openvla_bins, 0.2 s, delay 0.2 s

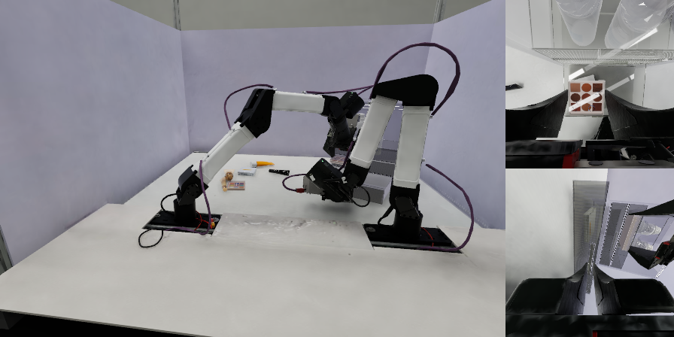R 325 63 925, 28 -3 96, 6 -100 -5, 10. L 343 -46 1012, 44 48 76, 80 18 -57, 73. Camera 403, 0 -95 -32

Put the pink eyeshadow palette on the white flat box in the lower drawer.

129 127 128 129 131 126 0 130 133 128 128 128 129 166
